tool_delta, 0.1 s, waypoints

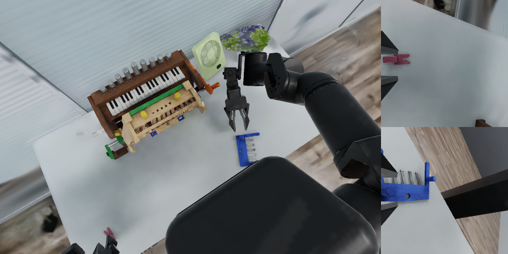R 195 777 250, 21 48 -85, -96 27 -8, 33. L -274 748 -155, -34 85 40, 75 -1 66, 30. Camera 848, 0 95 31, 100 0 0

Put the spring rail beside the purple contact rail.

R500499500499499500501 L495499503501499499501
